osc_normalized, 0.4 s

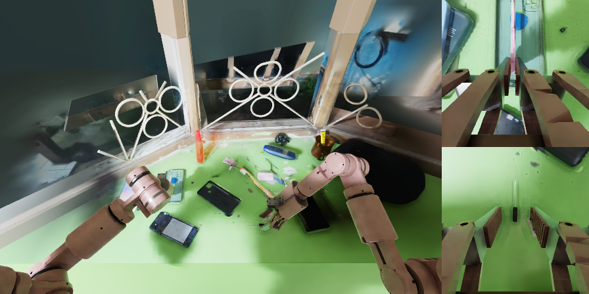R 438 -146 27, 4 42 -91, 100 -7 1, 39. L 549 208 34, 49 3 -87, 6 -100 0, 6. Base. Camera 59 1 699, 75 0 -66, 1 -100 0

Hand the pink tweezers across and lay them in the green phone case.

[-0.003, 0.023, -0.050, 0.000, 0.000, 0.000, 0.10, 0.029, 0.019, -0.051, -0.002, 0.003, 0.011, 1.00, 0.000, 0.000, 0.000]
